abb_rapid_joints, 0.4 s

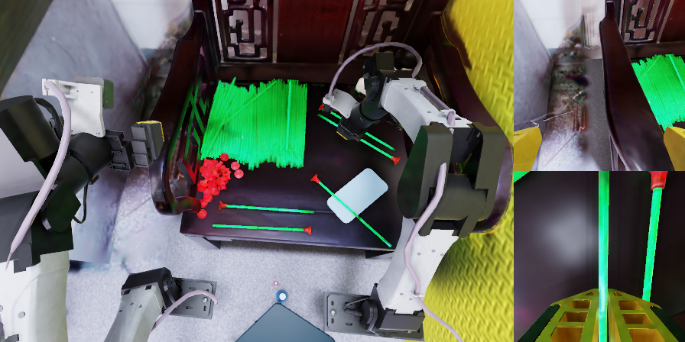R joints 3 127 96 -50 -11 -55, 456 -177 28, 15 20 -97, 85 -53 3, 4. L joints 17 52 64 -48 16 11, 277 267 305, 83 -3 -56, -4 -100 0, 94. Camera 49 5 711, 36 7 -93, 9 -100 -4
T_ROB_R: MoveAbsJ [2.7,126.7,95.7,-49.8,-10.5,-54.6], vmax, fine, tool0;
T_ROB_R: g_MoveTo 4.2;
T_ROB_L: MoveAbsJ [17.1,51.8,63.7,-47.7,16.1,11.0], vmax, fine, tool0;
T_ROB_L: g_MoveTo 94.0;

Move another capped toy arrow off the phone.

T_ROB_R: MoveAbsJ [1.8,128.7,96.1,-50.2,-11.7,-55.4], vmax, fine, tool0;
T_ROB_R: g_MoveTo 0.0;
